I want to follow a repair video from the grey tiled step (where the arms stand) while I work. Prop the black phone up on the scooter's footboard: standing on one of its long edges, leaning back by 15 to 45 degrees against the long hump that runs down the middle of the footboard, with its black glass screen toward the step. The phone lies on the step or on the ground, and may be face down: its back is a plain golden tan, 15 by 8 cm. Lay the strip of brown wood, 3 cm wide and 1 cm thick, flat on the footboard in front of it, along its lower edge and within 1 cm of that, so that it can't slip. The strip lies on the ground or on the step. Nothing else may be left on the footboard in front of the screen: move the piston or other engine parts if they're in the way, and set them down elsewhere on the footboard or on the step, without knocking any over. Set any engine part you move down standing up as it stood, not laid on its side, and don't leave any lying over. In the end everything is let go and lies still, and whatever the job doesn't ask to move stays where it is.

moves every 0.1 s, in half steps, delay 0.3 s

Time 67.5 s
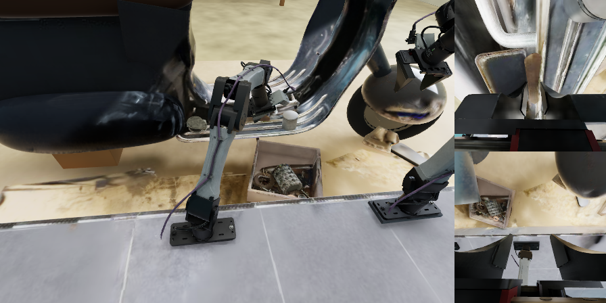C544 R653593419495589545600501509087 L533646450528592527514524404029

L498496498
L498496498
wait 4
L500494498500500500504
L500492498
L500492498500500500514
L500492498
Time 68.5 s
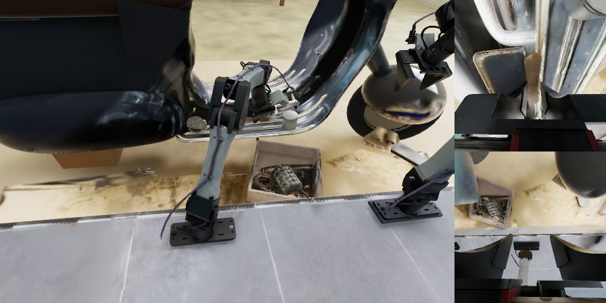C544 R653593419495589545600501509087 L532646450527592527514524404029

L500492498
L500490500502500500490
L500482500504500498490
L500476500504500498494
L500466500506500497500
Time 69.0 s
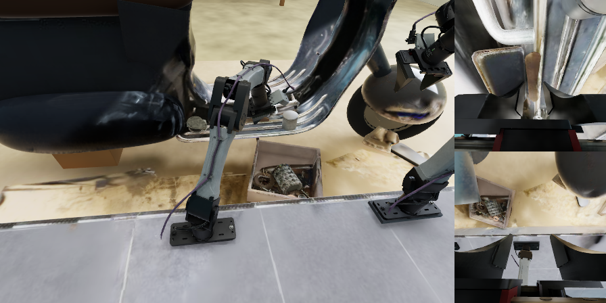C544 R653593419495589545600501509087 L532645449527593526514523404040

L500454498508500497500
L501448494508500497500
L501440488508500497500
L505418472510500497500
L506398458510500497500
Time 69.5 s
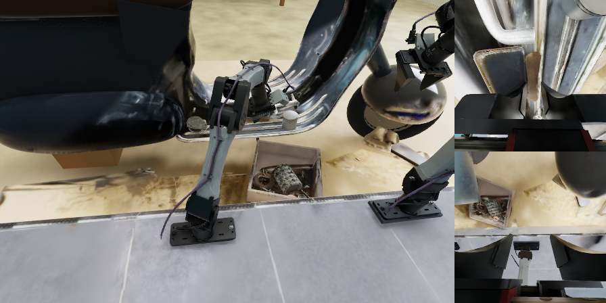C544 R653593419495589545600501509087 L532645449527593526514523404032

L510372443510500497540
L513360431508498497540
L517366425506498499539
L516376423504496500516
L507398428502496502510
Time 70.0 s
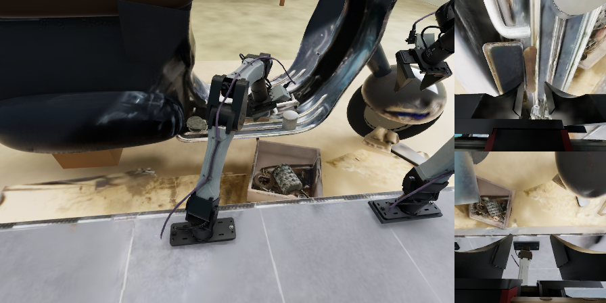C544 R653593419495589545600501509087 L532636445527593526513523404059

L500412434500494502500
L495430445500494502500
L494440455502494502500
L495454465504494502500
L499462472504494500500
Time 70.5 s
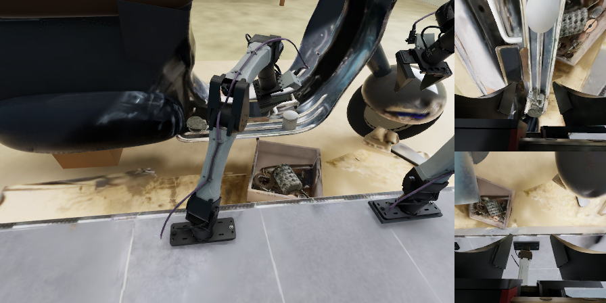C544 R653593419495589545600501509087 L535620436529592525512523403086

L500464478506496499500
L500464482506496499500
L502464484508496499500
L502462484508496499500
L501464486508496497500
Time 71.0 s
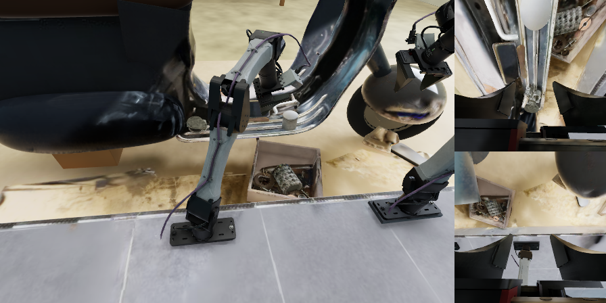C544 R653593419495589545600501509087 L535618433527593524512521403086

L503464486508496497500
L503464486508496497500
L502464484508496499500
L502464484508496499500
L502464484508496499500
L504464484508496497500
L503464486508496497500
L501466486508496497500
L499472488506496499500
L499476488
L499478488
L501478488
L501478488
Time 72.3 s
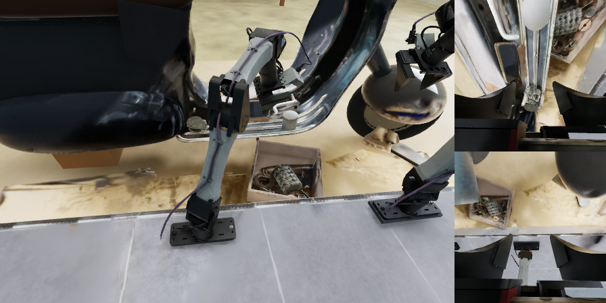C544 R653593419495589545600501509087 L535616432527593525513522403086

L501478488
L501478488
L499478490
L499480490
L499484492
L499488492
L499488492
L499488494
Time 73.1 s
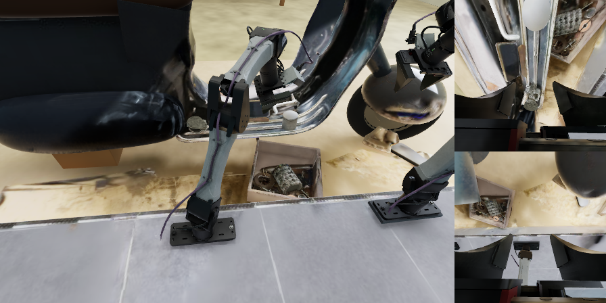C544 R653593419495589545600501509087 L535615432527593526514523404086

L499488494
L499488492
L499488494
L499488494
L499488492
L499488494
L499488494
L499488492
L499488494
L499488494
L499488494
L499488492
L499488494
L499488494
L499488492
L499488492
L499488494
L499488494
L499488492
L499488494
L499488494
L499488494
L499488494
L499488494
L501488494
L501490494
L501490494
L501490494
L501490494
L501490494
L501490494
L500492496
L501492494
L501492494
L500492496
L500492496
L500492496
L500492496
L500492496
L500492496
L500492496
L500494496
L500496498
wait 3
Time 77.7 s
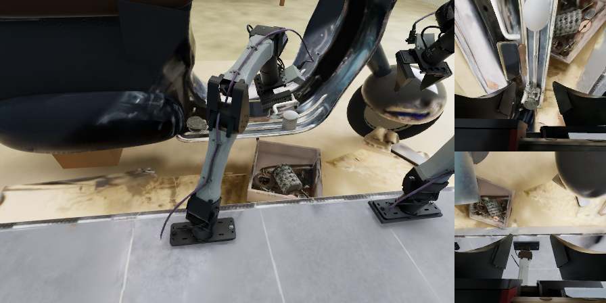C544 R653593419495589545600501509087 L535613431527592528515524404086

hold
hold
hold
hold
hold
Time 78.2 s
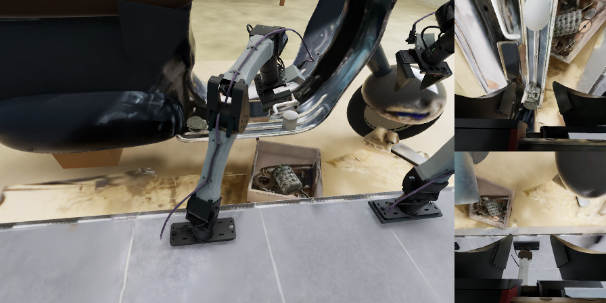C544 R653593419495589545600501509087 L535613431527592528515524404086

hold
hold
hold
hold
hold
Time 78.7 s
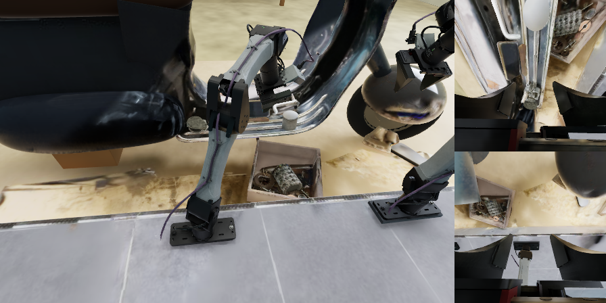C544 R653593419495589545600501509087 L535613431527592528515524404086

done
